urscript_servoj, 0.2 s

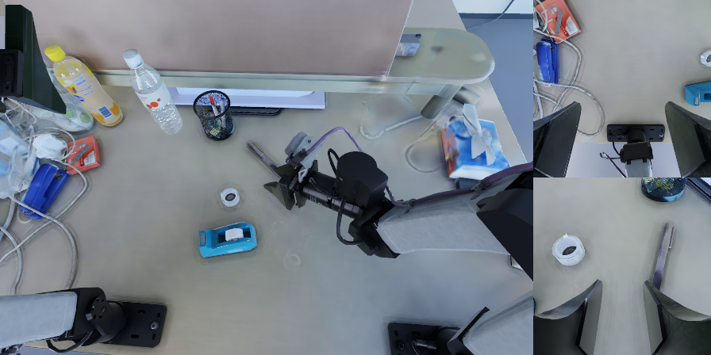R joints 39 108 32 63 -22 -4, 298 15 51, 46 86 -22, 88 -47 -3, 43. L joints 11 86 110 -87 5 9, 276 355 295, 45 0 -90, 1 -100 1, 87. Camera 54 2 543, 45 5 -89, 7 -100 -3
servoj([0.6865, 1.8882, 0.5579, 1.0965, -0.3867, -0.0630]) # right
rq_move(130) # right
servoj([0.1890, 1.5077, 1.9114, -1.5221, 0.0807, 0.1592]) # left
rq_move(0) # left

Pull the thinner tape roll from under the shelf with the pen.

servoj([0.6927, 1.8280, 0.4880, 1.1943, -0.1956, -0.0217]) # right
rq_move(133) # right
